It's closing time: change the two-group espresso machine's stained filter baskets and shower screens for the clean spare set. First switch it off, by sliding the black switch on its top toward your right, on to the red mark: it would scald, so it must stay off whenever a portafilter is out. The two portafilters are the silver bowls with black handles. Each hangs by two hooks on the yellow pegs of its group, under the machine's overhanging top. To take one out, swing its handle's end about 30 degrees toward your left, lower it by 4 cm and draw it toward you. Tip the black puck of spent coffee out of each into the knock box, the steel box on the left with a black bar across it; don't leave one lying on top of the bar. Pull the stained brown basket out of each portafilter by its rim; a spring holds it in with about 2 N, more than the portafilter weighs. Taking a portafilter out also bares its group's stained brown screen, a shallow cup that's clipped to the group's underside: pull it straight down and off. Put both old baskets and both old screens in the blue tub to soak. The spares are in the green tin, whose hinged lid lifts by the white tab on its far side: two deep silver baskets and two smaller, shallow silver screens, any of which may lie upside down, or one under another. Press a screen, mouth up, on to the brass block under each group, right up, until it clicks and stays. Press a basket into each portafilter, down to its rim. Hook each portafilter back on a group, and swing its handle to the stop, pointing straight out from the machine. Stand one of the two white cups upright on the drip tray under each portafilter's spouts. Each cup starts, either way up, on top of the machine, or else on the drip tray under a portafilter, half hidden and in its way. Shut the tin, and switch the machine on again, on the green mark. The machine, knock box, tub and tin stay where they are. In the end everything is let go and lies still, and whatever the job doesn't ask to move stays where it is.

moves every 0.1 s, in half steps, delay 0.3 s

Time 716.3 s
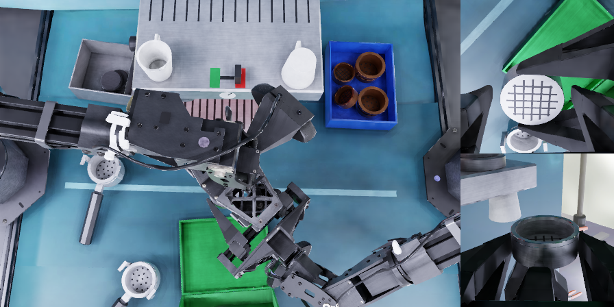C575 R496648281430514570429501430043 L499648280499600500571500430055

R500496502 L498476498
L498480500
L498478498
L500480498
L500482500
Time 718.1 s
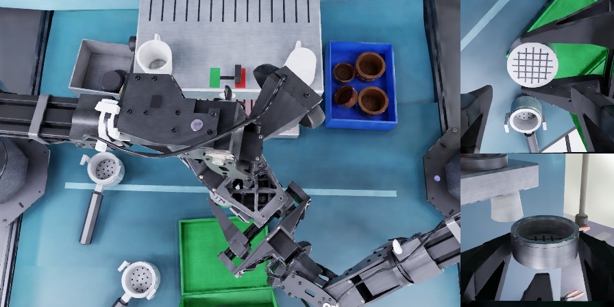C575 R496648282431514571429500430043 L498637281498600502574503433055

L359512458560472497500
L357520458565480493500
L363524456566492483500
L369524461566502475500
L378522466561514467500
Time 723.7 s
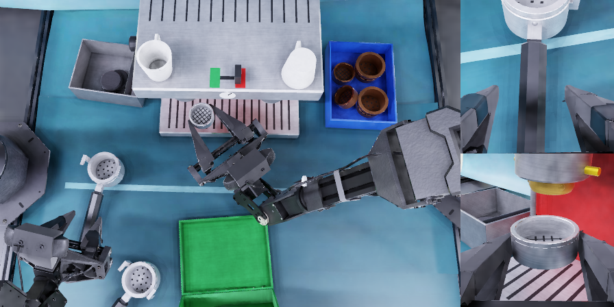C575 R482672324440486579580499561043 L434685275516558580598500480046

R494512498
R497514490
R499514490
R501512490
R499512492
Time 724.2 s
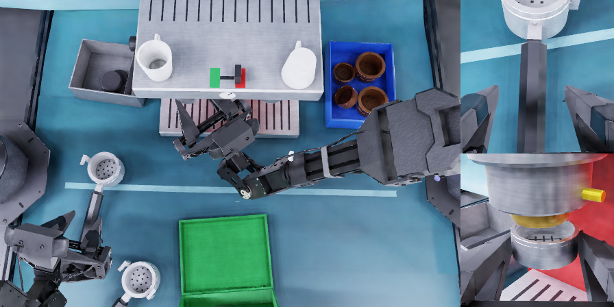C575 R478671332441486579580501560043 L434685275516558580598500480046

R500508496
R500504498
hold
hold
R502492502
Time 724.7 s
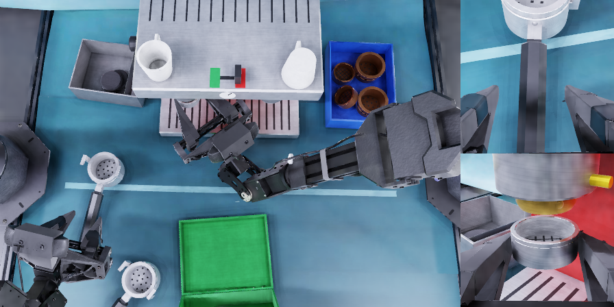C575 R477673331440487579580500560043 L434685275516558580598500480046

R504482500
R502474500
R502468500
R502462500
R504460500
R504462500
R504462502
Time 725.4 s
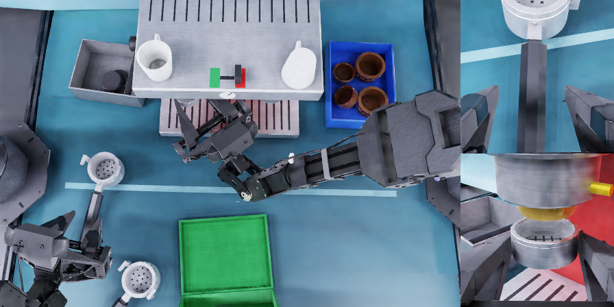C575 R477671331440487579580499560043 L434685275516558580598500480046

R504468500
R502476500
R502480500
R502480500
R502482500
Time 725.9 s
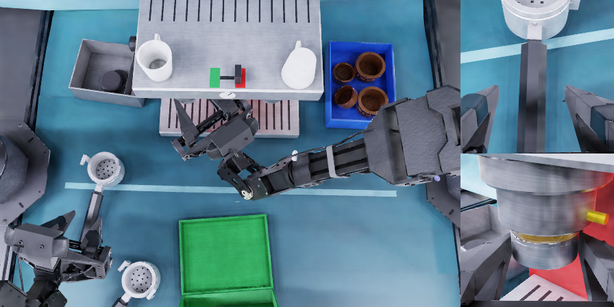C575 R478668331440487579580499560043 L434685275516558580598500480046

R502480500
R502482500
R502488500
R502496502
hold
hold
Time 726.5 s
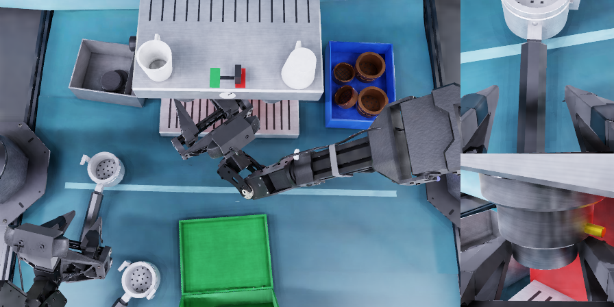C575 R478666331440487579580500560043 L434685275516558580598500480046

R500494502
hold
R500500502500500500514 L504510518500502498500
R500502502500500500514 L509522539500504498500
R511510489500500500512 L514530551500506500500
R520522478 L515532555500506500500
R547522448 L511522537
R567520417498500496500 L504512518
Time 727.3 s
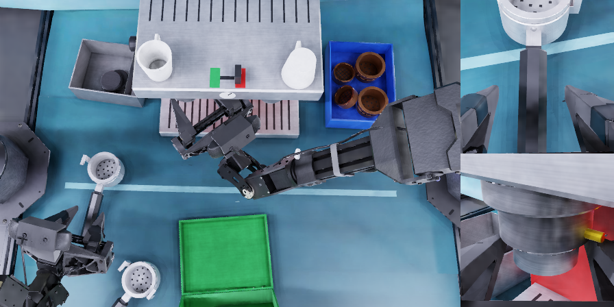C575 R478665331440486579580499560055 L435688280518558579598500478046

R596502414497502492500 L499504506
R615488425495506486500 L498502504
R625476440495508486500
R629478449495508484500
R629480449495504484500 L500500502500500500460
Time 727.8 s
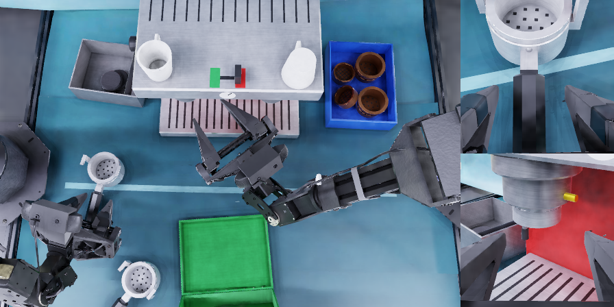C575 R491665318440488579580498560055 L437690284519559579597500476046

R629480447497502484500 L500500500500500500460
R629480447497498484500 L500500500500500500468
R629480447497494486500 L500500500500502500481
R629482447495486488500 L500500500500500500481
R627484446493482489500 L500500500500500500481
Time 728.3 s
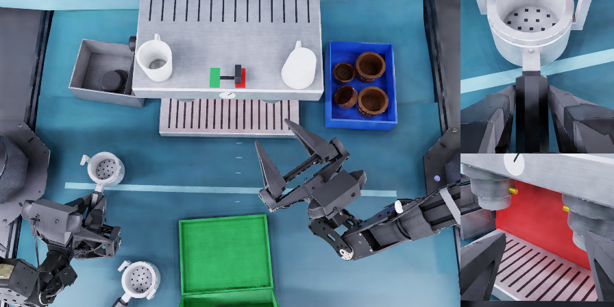C575 R521654304441497581581494559055 L437690285519558579597500476020

R625482446489472493500
R625484446485462493500
R581496467491474493500 L502466500
R537508485499488494500 L504434500
R508516503507502493500 L545424512490494497490
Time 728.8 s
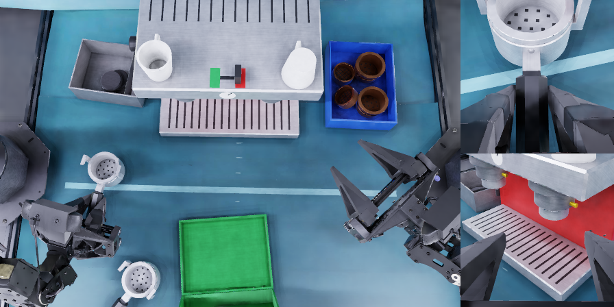C575 R548646292427506568569500573055 L437690285519558579597500476020

R502518500509502493500 L589432519480488496490
R500516500511502493500 L632450531478490494490
R500516500511502493500 L652462535481496492490
R498512498508500495500 L662468534487508491490
R500508500 L664468532491514491490
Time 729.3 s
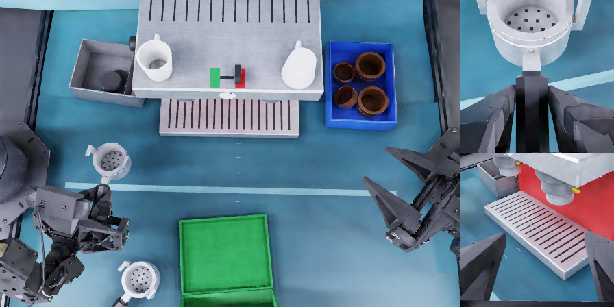C575 R553645290424509564565502576055 L448679288516564575598499480020

R500504500 L668472532497520494490
L670476534501524494490
L667490538506528499490
L667502542508530501490
L636498556508524499490
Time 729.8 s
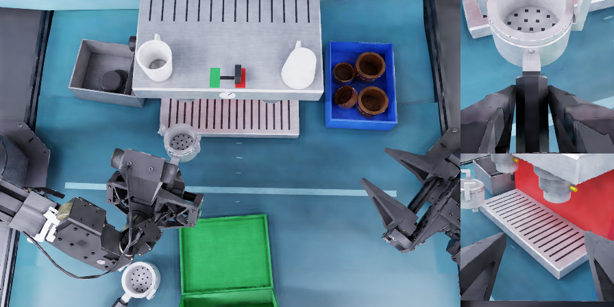C575 R553646290424508565565498576055 L477676295523568569596497472020

L607490569504514496490
L582476579502506494490
L569472586501502492490
L549470558501502490490
L532472529501502492490
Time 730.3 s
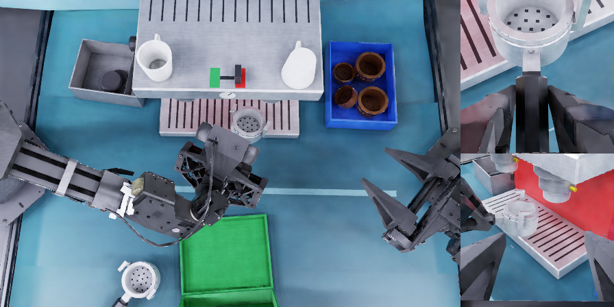C575 R553646290424508565565498576055 L505679308531567568590503456021

L522472504501504492490
L521474494501504492490
L521472494501504492490
L520472496501504492490
L516476495501502494490
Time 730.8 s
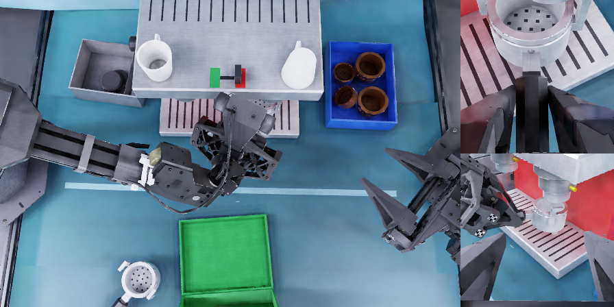C575 R553647290424508565565498576055 L508679316531567568590503457021

L510480497
L506484497
L502490498
L500492498
L502494500
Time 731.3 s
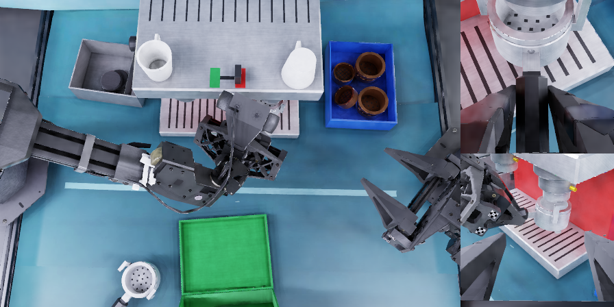C575 R553647290424508565565498576055 L510677316533566568590501456021

L500496500
hold
hold
hold
hold
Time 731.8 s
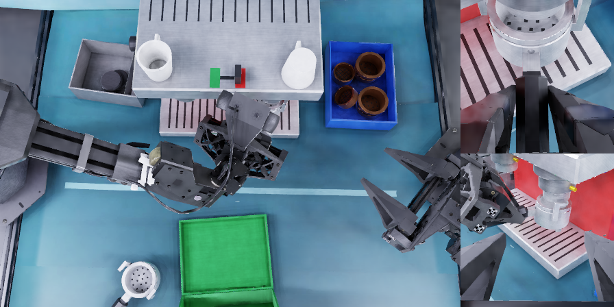C575 R553647290424508565565498576055 L511676316533565568590500456021

L502494500500502500490
L502488500502504500490
L502490500
L502496500
L500496500
L500492500
L500494500
L500496500
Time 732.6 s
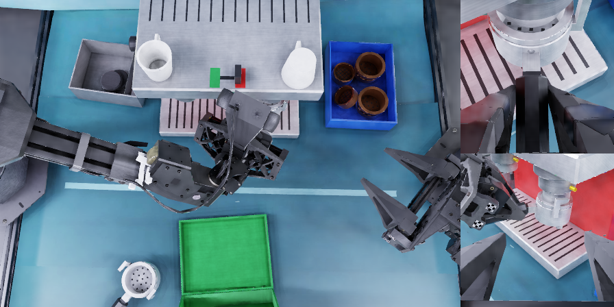C575 R553647290424508565565498576055 L511674316534565568589500455021

L502500504
L504502504502500498490
L502502504
L502502504
L500502504502498498490
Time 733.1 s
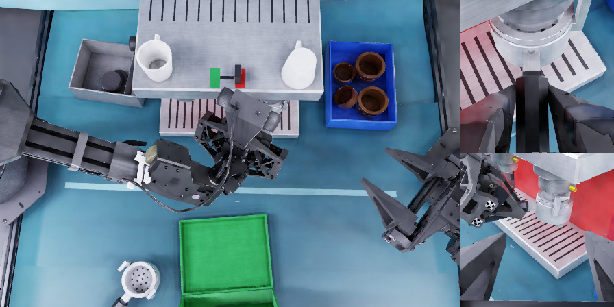C575 R553647290424508565565498576055 L511673316535564568589501454021

L499500506506498497490
L498500504508498497490
L498502502508500499490
L496508502
L496512500
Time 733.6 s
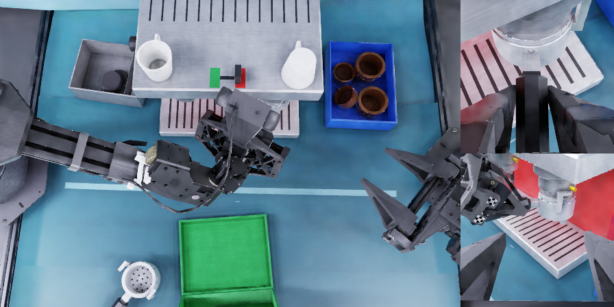C575 R553647290424508565565498576055 L512671317536561570589499455021

L496512500
L496512500
L496512500
L496512500
L498510500
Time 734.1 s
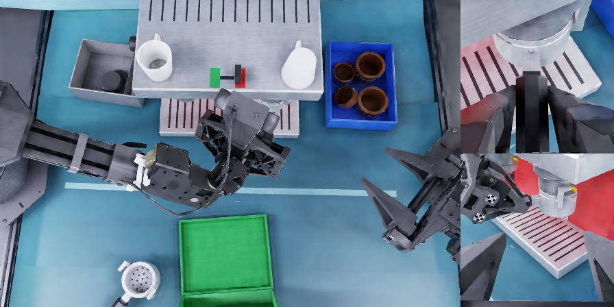C575 R553647290424508565565498576055 L512670317537559572589499455021

L498506500
hold
hold
hold
hold
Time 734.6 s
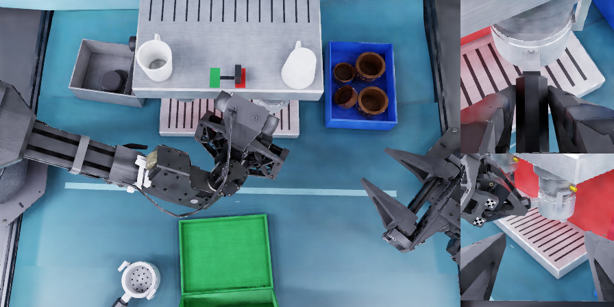C575 R553647290424508565565498576055 L512672317537559572589500454021

L500496502500500498490
L500494500502500496490
L500488500504498496490
L500484502506498497490
L500486500
L502488498
L502490500
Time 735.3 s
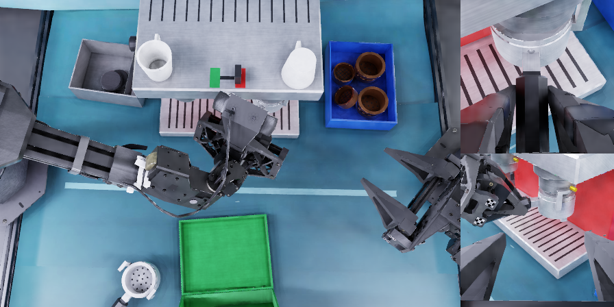C575 R553646290424508565565498576055 L511671317537558573589500455021

L504490500
L508492499500486498490
L512492495500474498490
L516494495500464498490
L519498494498460500490
L512500495498474500490
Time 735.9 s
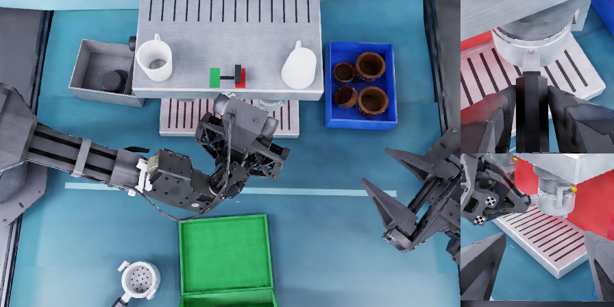C575 R553646290424508565565498576055 L512670317532556576592500461021

L512498495498476498490
L514498497498474500490
L514498499498476500490
L514498499500474500490
L514498499500470500490
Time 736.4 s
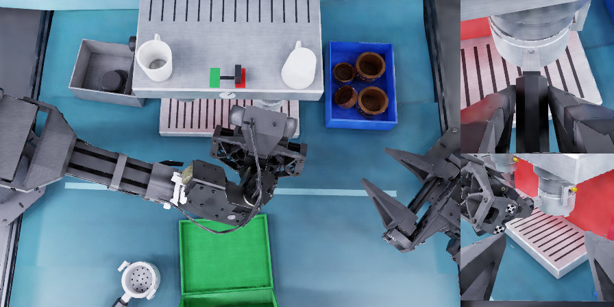C575 R553646290424508565565498576055 L515670316514556582599500483021

L512498499498474500490
L506498502498486500490
L502498502496494498490
hold
hold
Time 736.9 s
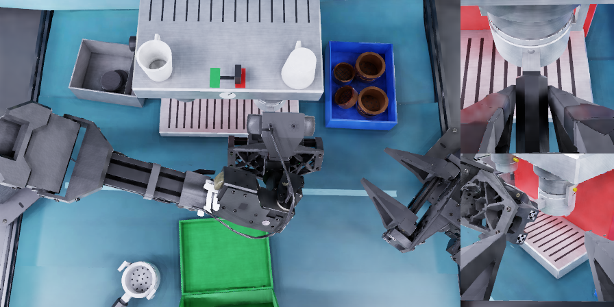C575 R553646290424508565565498576055 L517670316500555583600500499021

hold
hold
hold
L502496502
hold
hold
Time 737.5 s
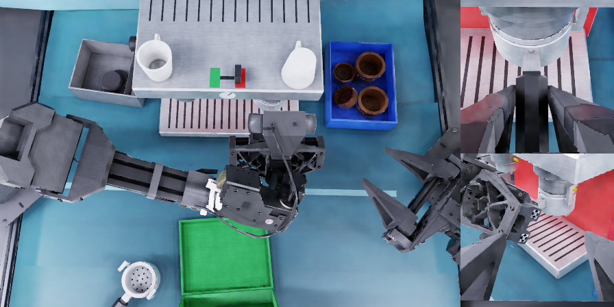C575 R553646290424508565565498576055 L517670316499556583600500501021

hold
hold
R494498505519506486513 L502500500500500500522
R487496511537512469513 L500500500500500500522
R481494516546518460508 L500500500502500500519
R478492520548520458500
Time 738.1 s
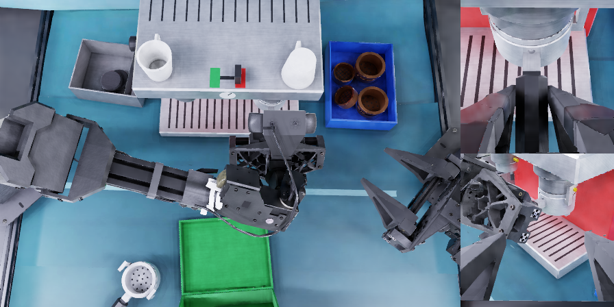C575 R553647290424508565565493576060 L517670316499557582600500501023

R480492520546520458500 L495474463
R480490520544520456500 L492446425500502500500
R478490520542520453500 L465422395498510496500
R478490520540520453500 L440410383495518492500
R480490520538520451500 L419400391491520485500
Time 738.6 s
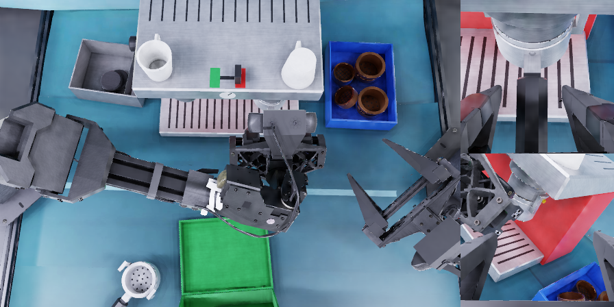C575 R549646293435506575563449559067 L517668314498556583600499503042

R478488518536520451500 L410404400489520483500
R478490520534520451500 L402438399491522487500
R478490520532520451500 L397470393493526491500
R480490522530522448500 L391506388494530499500
R480490520531520446500 L389524388496532502500
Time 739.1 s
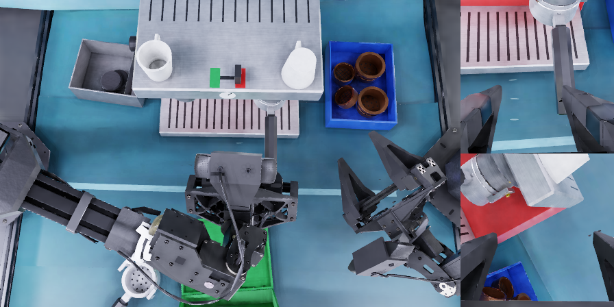C575 R544644297449503586536410525067 L502648289515560579599489490042

R480490520529520446500 L389532388496534502500
R478488520527520446500 L389536390496534502500
R478488522523520446500 L391540390496534504500
R478488522523520444500 L391542392498534502500
R478488522521520444500 L398564403505532506500
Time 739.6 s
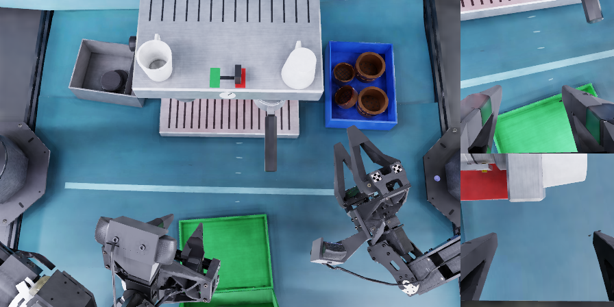C575 R541643300461501592498400500067 L482650267532563571594485471042

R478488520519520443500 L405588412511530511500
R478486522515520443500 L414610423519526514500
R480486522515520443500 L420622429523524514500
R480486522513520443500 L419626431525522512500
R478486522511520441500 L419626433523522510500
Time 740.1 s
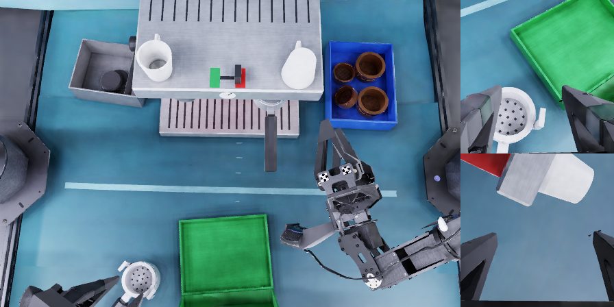C575 R536642304474499597450415486067 L461661243546564562585487450042

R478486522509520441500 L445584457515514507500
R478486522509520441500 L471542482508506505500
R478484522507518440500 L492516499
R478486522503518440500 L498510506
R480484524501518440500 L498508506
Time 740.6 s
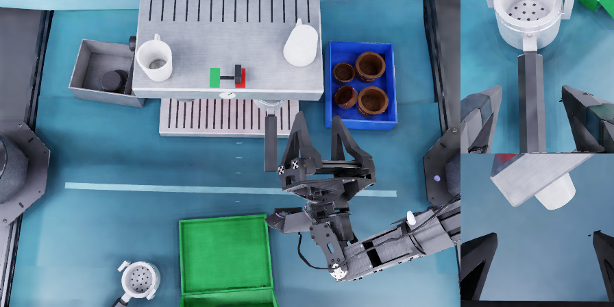C575 R531640308488498599413451488067 L446683230552559562577499437042

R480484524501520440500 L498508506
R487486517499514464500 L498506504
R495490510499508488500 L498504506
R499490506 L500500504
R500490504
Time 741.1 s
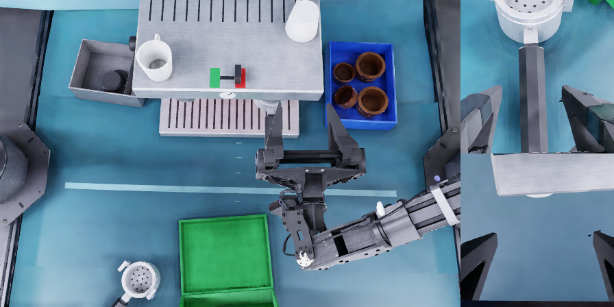C575 R527639312500498600400499500067 L446684229551559563577500437042

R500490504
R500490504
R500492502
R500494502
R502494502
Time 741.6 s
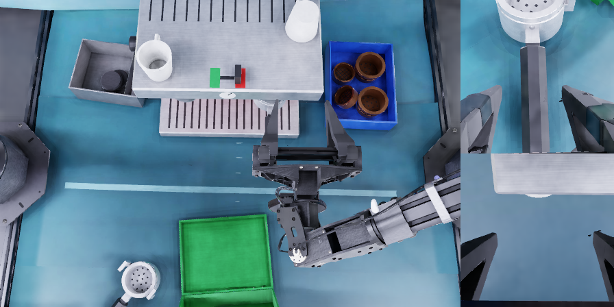C575 R526639312501498600400502501067 L446684229551558563578500437042

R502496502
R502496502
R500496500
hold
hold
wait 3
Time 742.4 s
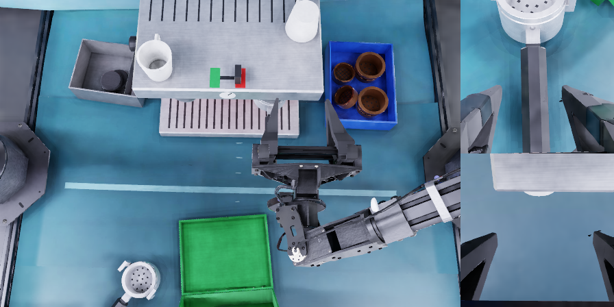C575 R526638312502499600400502502067 L446684230551558563578500437042

R511496509483484493500 L511514515
R521488518465468487500 L524526530500498500500
R530486523455456486500 L535536539
R532490523453452488500 L539538541500496498500
R532496523454448494500 L524526526
R532498527456448496500 L511514511
R530502531462444501500 L502504498
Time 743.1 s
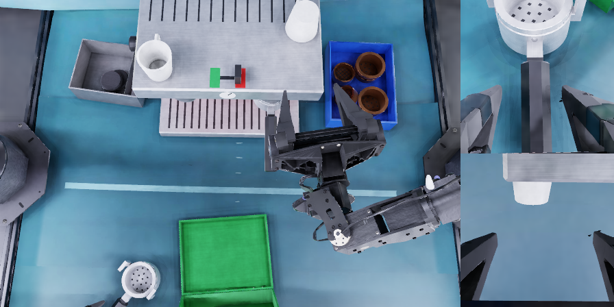C575 R530634316481523595402506479067 L450689236550558564579500439042

R528504530465442505500
R525508532473442510500
R521512534483444513500
R517516536495450516500 L498502498500502500460
R513518535502454518500 L498500498500502500460
